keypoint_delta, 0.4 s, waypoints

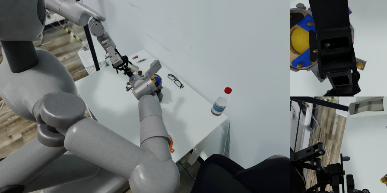R -89 646 678, -34 43 84, 49 84 -24, 9. L -101 647 701, 44 90 -8, -83 37 -41, 5. Camera 878, 0 78 63, 100 0 0

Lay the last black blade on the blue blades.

R512485471502503499497495501 L500500500504498502496502498
